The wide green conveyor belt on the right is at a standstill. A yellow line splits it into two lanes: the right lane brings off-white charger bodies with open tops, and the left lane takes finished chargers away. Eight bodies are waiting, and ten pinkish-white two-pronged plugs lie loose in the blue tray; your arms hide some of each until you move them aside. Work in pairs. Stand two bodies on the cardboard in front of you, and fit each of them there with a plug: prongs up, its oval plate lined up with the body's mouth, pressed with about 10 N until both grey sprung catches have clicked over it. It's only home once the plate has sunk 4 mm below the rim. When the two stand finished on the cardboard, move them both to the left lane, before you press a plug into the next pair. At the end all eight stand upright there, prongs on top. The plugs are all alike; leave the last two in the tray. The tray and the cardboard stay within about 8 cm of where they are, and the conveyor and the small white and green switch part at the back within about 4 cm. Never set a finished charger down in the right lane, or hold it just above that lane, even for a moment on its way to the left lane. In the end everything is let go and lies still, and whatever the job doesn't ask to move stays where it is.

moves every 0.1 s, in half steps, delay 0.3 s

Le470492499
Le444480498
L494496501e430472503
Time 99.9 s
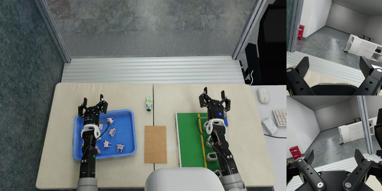C560 R593748404506495600596527495089e598756284 L441763401496500600405532496090e448760280

L494494501e433464508
L496494500e437460513
L496494502e442454517
L479490501501496506500e437444522
L467488500502494508500e435436527
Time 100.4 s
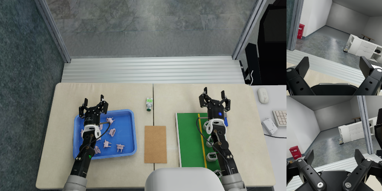C560 R593748404506495600596527495089e598756284 L441764400496501600406533496090e437755281

L468492498503492505500e439430530
L470500497500492504500e446424535
L475508494497494504500e457434530
L475510494497494504500
L470510492497492504500
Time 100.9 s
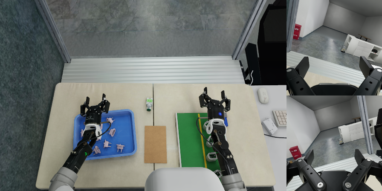C560 R593748404506495600596527495089e598756284 L444762401499499600406533499090e427746285

L469514491496492502500e473462513
L473516491496492502500e473462513
L467512492497492504500
L464514491496492502500
L463518489496492502500
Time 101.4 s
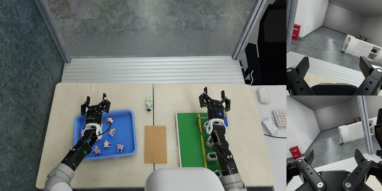C560 R593748404506495600596527495089e598756284 L445762402500499600406533500090e424741288

L478518491495494503500
L489520492494496501500
L497516495
L498512496
L499508498
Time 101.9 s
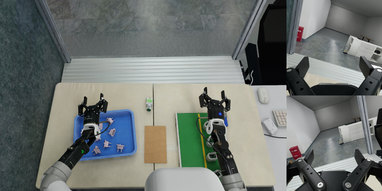C560 R593748404506495600596527495089e598756284 L441762401496499600405532497090e422738289

L499504498
hold
hold
hold
hold
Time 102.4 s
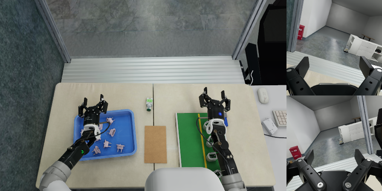C560 R593748404506495600596527495089e599756283 L441763401496500600405532496090e421737289

R499506489494488492500 L514506487494512510500
R499512479489478486500 L528512471487522520500
R504536458482464473500 L538532450479534535500
R503558445479450466500 L552552437475544545500
R516564428474448464471 L547562422464538544476
R522560416470450466471 L541566414455526540476
R526554407469452468480 L531562407446508531483
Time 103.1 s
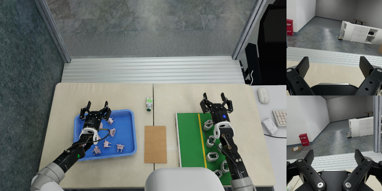C560 R591753398484504599598515515089e609754279 L449769393514513598402514513090e416733286

R531552403467456469500 L525562404440494522500
R535550399465462468500 L540558403440492514500
R539550397464468466500 L553556403441490511500
R545552396459478466500 L569558409445492506500
R550552396457488465500 L578558413448492503500
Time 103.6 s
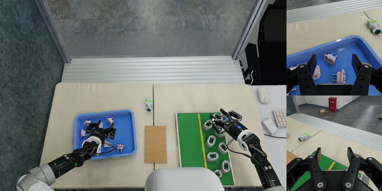C560 R595768375450539577584499555061e632740268 L457787369515562577403496523067e410725285

R551554402458498467500 L559560438462494500500
R550558409459504471500 L545556465478498500500
R533556435470504479500e514472489 L517538481489498501500
R520554459482502486500e504492498 L511514490
R509530482492502493500
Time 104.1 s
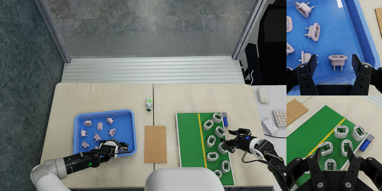C560 R606781350458576549576499565061e643726261 L471802349507589544401500515067e417728292

R504510494
hold
hold
hold
hold
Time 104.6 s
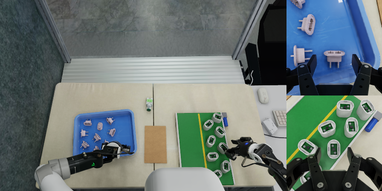C560 R610789343466585541577500564061e644724259 L473805347506591542401500515067e420730293

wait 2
R496522502 L500524509
R495544504 L502548517
R491558509499498503500 L503548512
R488562512 L505536506
R487544511 L503518501498500501460
R490526507 L502506499498500501460
R498510505501500502460 L499502498500500500466
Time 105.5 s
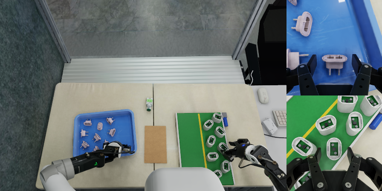C560 R610799344466585540577500564061e642729261 L473813350506591542401500515067e423734293

R499502503501500502460 L500500500500500500476
R499498503500500500472 L499500498500500500476
R499498503500500500485 L500500500500500500476
R498498501500500500485
R498498501500500500485
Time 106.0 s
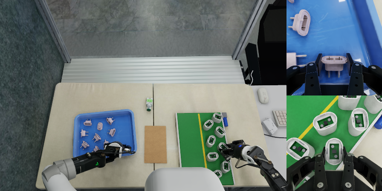C560 R608804345466585540577501564037e639733262 L473814350506591542401500514046e424735294

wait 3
R498472501501502502490 L498470505501508502490
R495442503 L498442510501516502490
R466420512495518507490 L510446539506538499490
R434412519490532516490 L524470559508556498490
R397444525488538526490 L519512553503540501490
R382480531487542528490 L519542540495520503490
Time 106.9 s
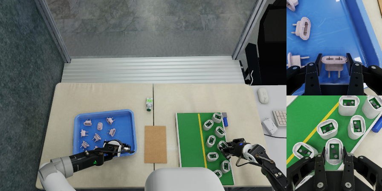C560 R606796345466585540579503561037e640732263 L474808351511591541403500525046e422731295

R361496534491528527490 L516544515495508503490
R356498538495512522490 L511528504
R358498542506486513490 L503516496500502500514
R363500542513466505490 L503508496499502498514
R365506538515460495490 L501502497500500500512
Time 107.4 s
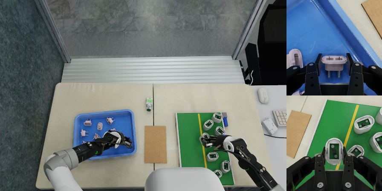C560 R579788352462582542591526533037e630741270 L478813361520591537412500547046e427729301

R364512537516462488490
R362518531514462482490
R363524529512464479490
R373540526512466479490
R382554522510468480490
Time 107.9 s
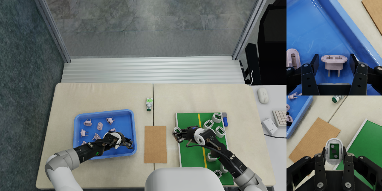C560 R545791361453580537578518559037e611748287 L479814361520591537412500548059e428730301

R420560514505478487490
R451558508504486494490
R482544504503496496490
R491524500
R497512499500500500514
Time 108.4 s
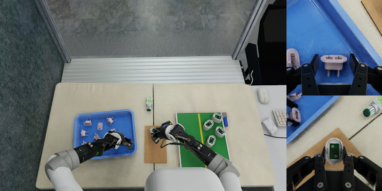C560 R519804366457584532563502578037e588747300 L479814360520591537412500548059e428730301

R499506498500498500514
R499502498500498500511
hold
hold
hold
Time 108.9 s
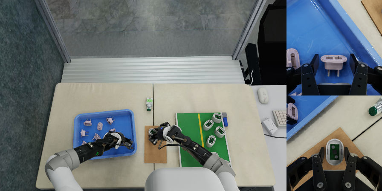C560 R517809366458585532562501579049e584748300 L479814360520591537412500548059e428730301

R511474495 L496478495
R522446490498498501500 L493454490
R561432484491492504500 L479436475507500497500
R598430477483486506500 L468430458514500491500
R633452485483486502511 L468476466511498495494
R642474491488488497511 L478522482507498497494
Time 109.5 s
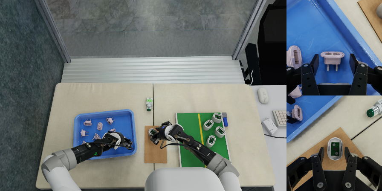C560 R520802364456585529559503580049e590747300 L478808358521590537413500548059e425728300

R648486498497494495507 L495526489502500499495
R647486505507500492500 L495512494
R648490508505508487500
R647492511503514483500
R647492514497520479500
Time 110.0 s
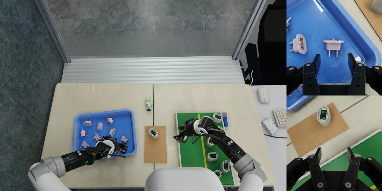C560 R552793360454587516550511586060e612739297 L474806352524587543412500548054e416725293

R647494514492524475500
R640494519489526477500
R636496519487526477500
R601510516490520485500e504472518
R568524512493514490500e495482518
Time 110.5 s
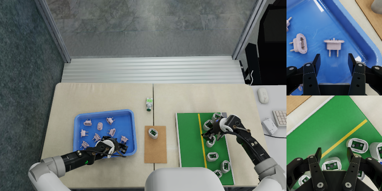C560 R589792363473594519564503577060e626731291 L474806352524587543412500548053e416725293

R534516506496506495500
R507504505
R497500504
hold
hold
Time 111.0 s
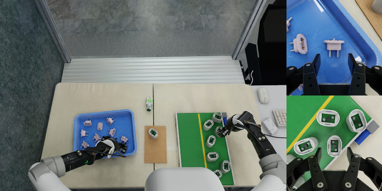C560 R609795365485598515573501568060e626727294 L474806352524587543412500548053e417726293

hold
R497524504 L506522513
R494550505 L514546524501502497500
R492550502 L520548519
R493538499 L514538511
R497518499499500498461 L509518505498502501463
R499506498499500498461 L504506498498500501463
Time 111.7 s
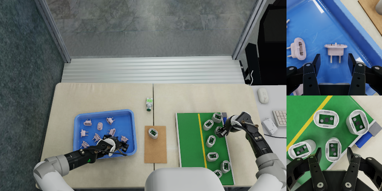C560 R609800367485598515573500568060e624728296 L475809355524586544413500548053e419728295

R502500499500500500473 L501500497500500500474
R502500499500500500485e505492502 L502500499500500500486
R502500499500500500485e505492502 L502500499499500498486
R502500499500500500485 L501500497499500498486
hold
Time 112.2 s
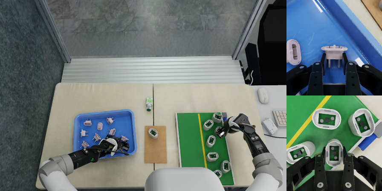C560 R608804367485598515573500568037e622730297 L476814357524587543413500549031e423730296

hold
hold
hold
hold
hold
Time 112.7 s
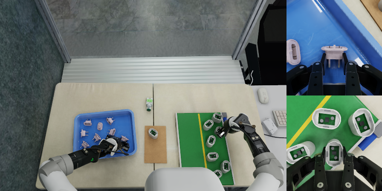C560 R608804367485598515573500568037e622729297 L476814357525587543413500549031e423730296

R497474499
R496448500
R470418497502500495490
R445404491502500490490
R405438482500496491490
